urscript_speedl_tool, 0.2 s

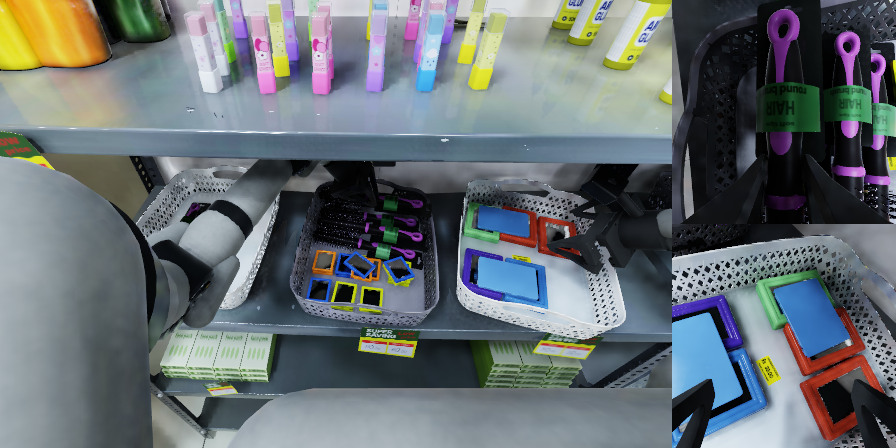R 399 418 394, -38 67 64, 69 -26 68, 86. L 77 467 532, 61 79 -1, -21 15 -97, 24. Base. Camera 547, 0 72 70, 100 0 0

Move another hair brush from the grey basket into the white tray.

speedl(in_tool([0.000, 0.000, 0.000, 0.00, 0.00, 0.00]), a=5) # right
rq_move(7) # right
speedl(in_tool([-0.002, -0.001, -0.004, 0.00, 0.00, 0.00]), a=5) # left
rq_move(246) # left
set_base([0.000, 0.000, 0.00])
